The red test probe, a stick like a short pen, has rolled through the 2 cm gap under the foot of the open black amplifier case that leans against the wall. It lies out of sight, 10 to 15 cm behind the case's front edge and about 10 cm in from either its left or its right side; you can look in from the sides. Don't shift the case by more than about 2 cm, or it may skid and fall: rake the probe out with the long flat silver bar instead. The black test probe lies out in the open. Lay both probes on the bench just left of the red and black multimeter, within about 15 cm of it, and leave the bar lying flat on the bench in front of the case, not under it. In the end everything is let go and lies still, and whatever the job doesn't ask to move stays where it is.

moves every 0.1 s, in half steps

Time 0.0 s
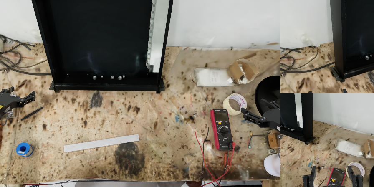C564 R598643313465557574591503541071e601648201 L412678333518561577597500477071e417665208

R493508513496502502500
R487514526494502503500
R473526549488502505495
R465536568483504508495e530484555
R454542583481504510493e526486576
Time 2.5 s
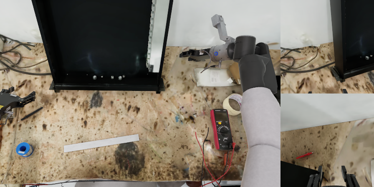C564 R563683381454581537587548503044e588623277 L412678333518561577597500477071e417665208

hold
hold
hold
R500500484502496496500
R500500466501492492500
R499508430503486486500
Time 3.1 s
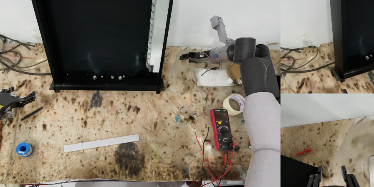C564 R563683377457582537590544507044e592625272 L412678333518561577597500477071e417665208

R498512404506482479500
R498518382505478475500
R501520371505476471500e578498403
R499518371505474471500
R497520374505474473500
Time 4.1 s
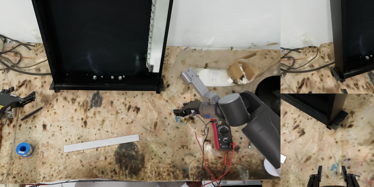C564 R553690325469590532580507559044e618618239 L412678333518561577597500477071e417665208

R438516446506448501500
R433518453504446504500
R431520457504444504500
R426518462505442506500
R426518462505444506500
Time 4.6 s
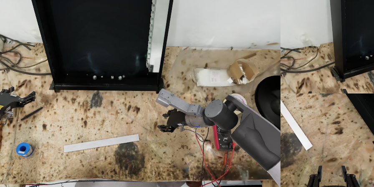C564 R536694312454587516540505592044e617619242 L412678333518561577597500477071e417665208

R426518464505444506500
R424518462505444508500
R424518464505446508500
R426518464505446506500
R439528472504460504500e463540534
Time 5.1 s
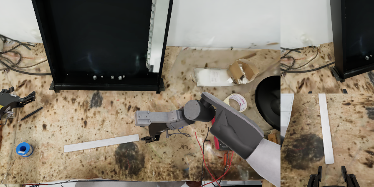C564 R518700303447585495491500600044e610625252 L412678333518561577597500477071e417665208

R452538483502474502500e466540524
R466548485498488502500
R477554490
R489544493
R493528495
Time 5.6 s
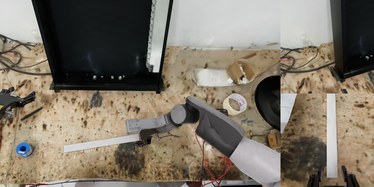C564 R512710301447584491483500599044e605631255 L412678333518561577597500477071e417665208

R498512498
R498506498
hold
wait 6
R500504502
R500510504
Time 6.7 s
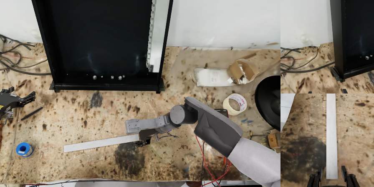C564 R511712301447584491483500599044e604632256 L412678333518561577597500477071e417665208

R500510502500500500489
R500508500500500500489
R500506500500500500461
R500504500500500500466
R500504500500500500475
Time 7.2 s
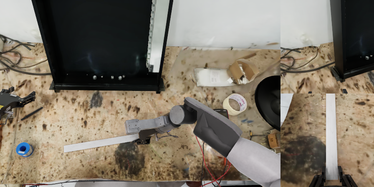C564 R511713301446584491483500598026e604633256 L412678333518561577597500477071e417665208

R502504498500500500475
R502504498500500500475
R502504498
R504504498
R504502498
R504502498
R504502498
R502502498
R502502498
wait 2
R502502498
R504496496500508498490
R506488495500516498490
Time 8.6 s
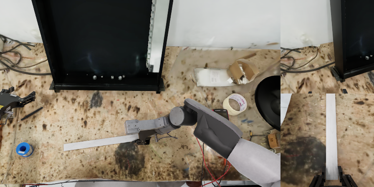C564 R511713301446584493487500599026e605633254 L412678333518561577597500477071e417665208

R509486491500528498490
R509484493500540500490
R508490485500544500490
R510494483500548500490
R508494479498548500490
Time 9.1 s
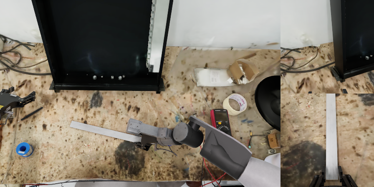C564 R514711299449585515527499596026e610633243 L412678333518561577597500477071e417665208

R508496481498548500490
R506496483500548502490e499534438
R506498481500548502490e493542432
R500498478498550504490
R498496480498550504490
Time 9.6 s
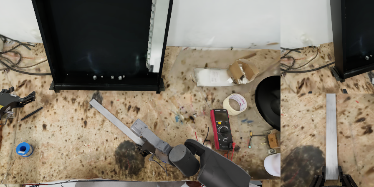C564 R518711296463585537568498573026e608642228 L412678333518561577597500477071e417665208

R498496482498550504490
R496496482498548504490
R496496484500548504490
R495498488501550506490
R493500489501550508490
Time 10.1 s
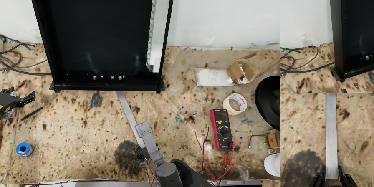C564 R520711294483584551593498536026e595655211 L412678333518561577597500477071e417665208

R495500490501548506490
R495498494500540504490e431534457
R494498497500534504490
R496496498500534504490
R496496498500532504490
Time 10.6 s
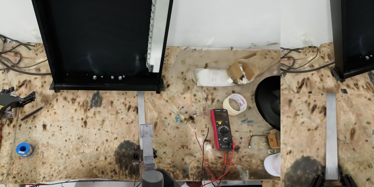C564 R521711292500584555600499501026e579663201 L412678333518561577597500477071e417665208

R496496500500526502490e421516460
R496498500500520502490e421512456
R494500499498512504490
hold
R500496504
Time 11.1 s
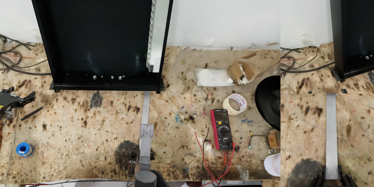C564 R520711292506584554600499490026e566665195 L412678333518561577597500477071e417665208

R502496504
R501496506
R500496504
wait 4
R496500519500504500490
R492500537500506500490
R486500558500510502490e426520526
R485500572502512502490e413520537
R490500575500510502490
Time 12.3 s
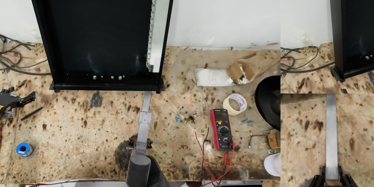C564 R518711304510584554599500483026e555669202 L412678333518561577597500477071e417665208

R500498578
R511496581
R513498581502502500490
R515498583
R515496581
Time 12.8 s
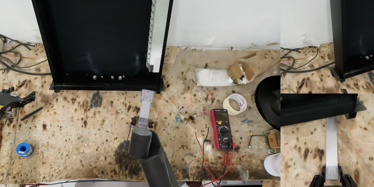C564 R521712324511584554598499481026e550671218 L412678333518561577597500477071e417665208

R517496587
R518498593e515492583
R513498569e521492566
R515498547
R500502520500496500490
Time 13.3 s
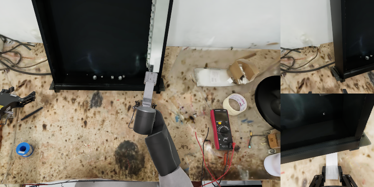C564 R524711340510584554598500481026e551670234 L412678333518561577597500477071e417665208

R492504505500494500490
R468506503498488498490
R443504508498484498490e504492534
R433500511498478500490e514490541
R445502512498472498490
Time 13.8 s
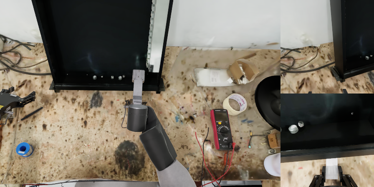C564 R512712342502585553600501496026e554668240 L412678333518561577597500477071e417665208

R475502507500464498490
R494500501500458498490
R512500501499456494490e599468540
R510498501500456496490e604456549
R517498504499456494490
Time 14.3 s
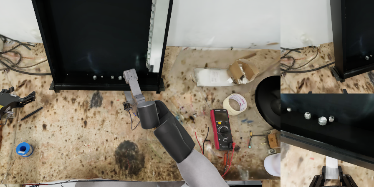C564 R507712341480586548594502535026e572661249 L412678333518561577597500477071e417665208

R516500502499456494490
R516500502501456494490
R518500500502458496490
R520498496500458496490
R521500492499456494490e551424541
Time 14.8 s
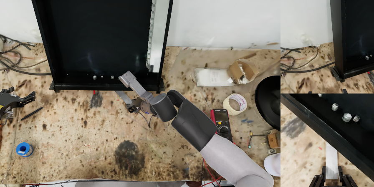C564 R507712338463586535571502570026e589646259 L412678333518561577597500477071e417665208

R521500492501456494490e540428536
R523500492501458494490
R521500486502460496490
R518500482502460496490
R518500476500462496490
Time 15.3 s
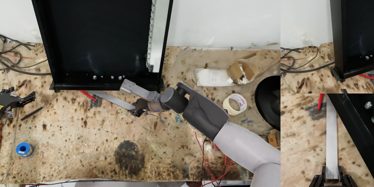C564 R510712332454587518538500593026e595632266 L412678333518561577597500477071e417665208

R517500474500462498490
R513502472500472498490
R511502473500482498490
R504500463500484500490
R504502459500488500490
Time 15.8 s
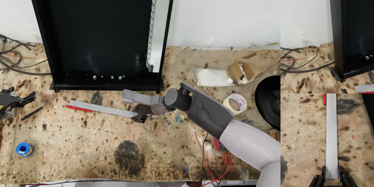C564 R511712324452587508517500599026e598628266 L412678333518561577597500477071e417665208

R504502459500490498490e514506480
R502504460500492498490e514508480
R501504494
R507506527498498502490
R505502546
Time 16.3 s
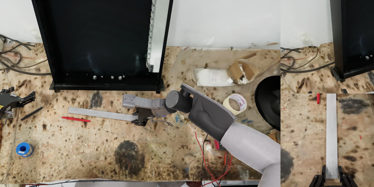C564 R511712323451587505512500599026e598629265 L412678333518561577597500477071e417665208

R505502548500498500490
R501500528
R501500510
hold
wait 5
R500500500500500500515
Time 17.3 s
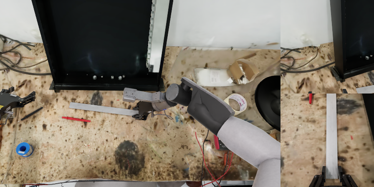C564 R512712327451587505511500599027e595629268 L412678333518561577597500477071e417665208

R500500500500500500515
R500500500500500500512
hold
hold
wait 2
R500484500
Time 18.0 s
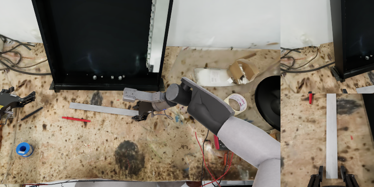C564 R511712327451587505510500599040e595628268 L412678333518561577597500477071e417665208

R500466500
R486450499
R470444499
R429464493502500498500
R396484487502500496500
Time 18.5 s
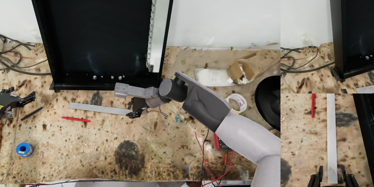C564 R502703327453588506512500599040e592627271 L412678333518561577597500477071e417665208

R373494477500498496494
R373496479500498496494e411540531
R373496481500500496493e402540526
R371500475498500498500
R375500477498500496495
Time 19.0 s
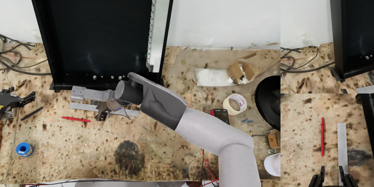C564 R471703322458590506512499599031e569634279 L412678333518561577597500477071e417665208

R377498479497500494500
R402512484
R429528489
R466548498
R479554496
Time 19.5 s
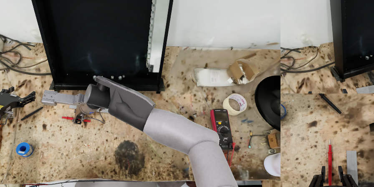C564 R452709320459591505512500599029e550637280 L412678333518561577597500477071e417665208

R494544499
R500530496
R500514498
R502506498
hold
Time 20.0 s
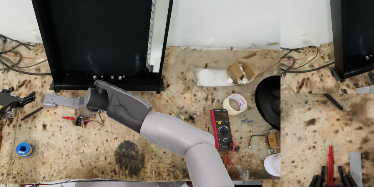C564 R451713320459591505512500599029e548639279 L412678333518561577597500477071e417665208

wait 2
R500506498500502498491
R500508498500502498491
R500506496500500500489
R502506498500500500493
R502504500500500500494
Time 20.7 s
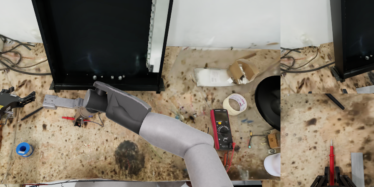C564 R451714319460591505512500599014e548639279 L412678333518561577597500477071e417665208

R502504502
R502504502500500500487
R502504502500500500488
R502504500500500500492
R502504500500500500492
R502504500500500500492e501492506
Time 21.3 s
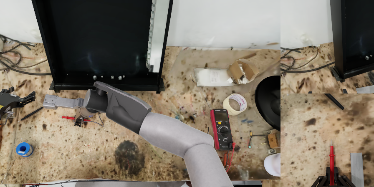C564 R451715319459591505512500599009e548639279 L412678333518561577597500477071e417665208

Re501492506
R506502501
R506502499
R504502500
R504502500
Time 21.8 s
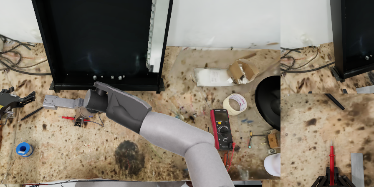C564 R451715319459591505512500599009e548639279 L412678333518561577597500477071e417665208

hold
hold
hold
hold
R502484502
R502468502
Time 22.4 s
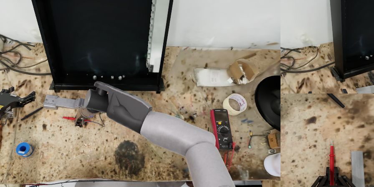C564 R453714319460592505513500599009e550638280 L412678333518561577597500477071e417665208

R515444505
R527426505500496502492
R570446511502494502492
R598468514504492504492
R622488515502494502492
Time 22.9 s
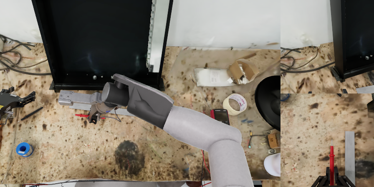C564 R470704319460592503508501600009e566632281 L412678333518561577597500477071e417665208

R622488515502492502492
R622486515502492502492
R622486515502492500492
R622488513502492500492
R622488513502492502492e578480456
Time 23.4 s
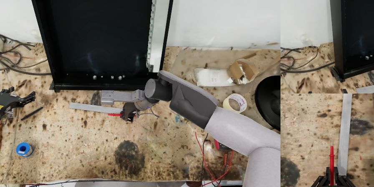C564 R502703322460592499500501600009e590624274 L412678333518561577597500477071e417665208

R622488513502494502492e571484452
R620488512502494502492
R620488512502492502492
R622488515502494502492
R624490517502494500492
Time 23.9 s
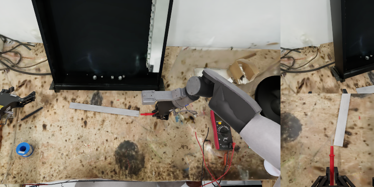C564 R534702323459591496493501600009e605619263 L412678333518561577597500477071e417665208

R624490515502492500492
R622488515502494500492
R622490515502494500492
R618490516502494500492e514494480
R614490516502494500492
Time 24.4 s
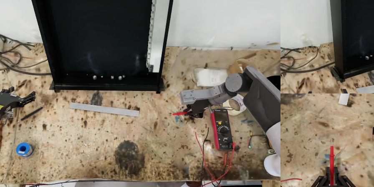C564 R566701325460592493485501599009e611615257 L412678333518561577597500477071e417665208

R578510514
R549530511502498502492
R515542505
R496548504
R486534501
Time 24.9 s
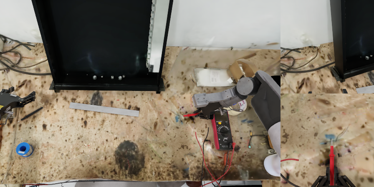C564 R577710326460592493485501599009e609618258 L412678333518561577597500477071e417665208

R488518501
R488504505502498502514e497492508
R488500505502498502514e499490508
R491494507502496502511
R491496507
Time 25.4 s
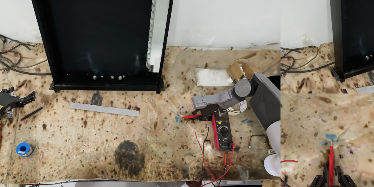C564 R576712326460591493484501599021e609617259 L412678333518561577597500477071e417665208

R491496507
R490496505
R490496505
R490496505
R494496503
